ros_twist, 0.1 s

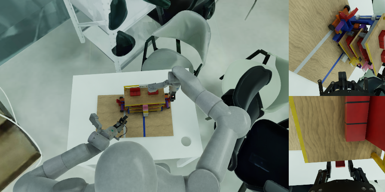R 517 -226 101, 3 2 -100, 100 1 3, 37. L 369 54 125, 54 -41 -73, 61 -41 68, 0. Camera 18 -35 1278, 40 -2 -92, -7 -100 -1

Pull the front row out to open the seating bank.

right_twist: {linear: {x: 0.012, y: -0.010, z: 0.031}, angular: {x: -0.04, y: -0.04, z: 0.01}}
right_gripper: {position: 0.038}
left_twist: {linear: {x: 0.000, y: 0.000, z: 0.000}, angular: {x: 0.00, y: 0.00, z: 0.00}}
left_gripper: {position: 0.000}
